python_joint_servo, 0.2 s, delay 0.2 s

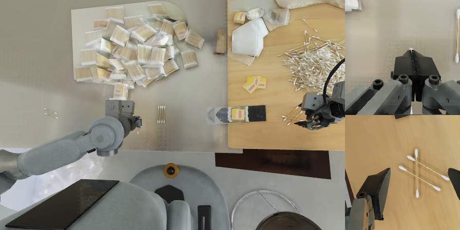R joints -110 -30 14 86 54 21 -34, 336 -481 77, 10 34 -93, 96 -28 0, 61. L joints 38 -53 39 -117 -99 21 -82, 340 92 8, 37 0 -93, 0 -100 0, 4. Camera 156 -196 850, 22 17 -96, 4 -99 -17
right.servo_j([-1.920, -0.523, 0.253, 1.496, 0.950, 0.371, -0.587])
right.gripper.move(0.061)
left.servo_j([0.666, -0.925, 0.686, -2.039, -1.723, 0.372, -1.429])
left.gripper.move(0.004)

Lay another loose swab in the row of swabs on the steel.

right.servo_j([-1.990, -0.507, 0.289, 1.435, 0.928, 0.403, -0.594])
right.gripper.move(0.062)
left.servo_j([0.628, -0.970, 0.738, -1.999, -1.723, 0.334, -1.439])
left.gripper.move(0.001)
